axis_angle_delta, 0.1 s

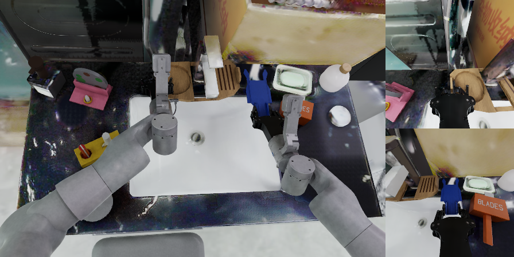R 509 -343 192, 87 2 -50, 3 -100 -1, 39. L 617 -33 191, 86 5 -50, 5 -100 0, 6. Camera 161 -5 1012, 34 -14 -93, -7 -99 13

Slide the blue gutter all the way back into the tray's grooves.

right position: -3.7 -0.2 0.0; rotation: -0.70 0.72 -0.05 0.5; gripper: 0.0
left position: 0.0 0.0 0.0; gripper: 0.0
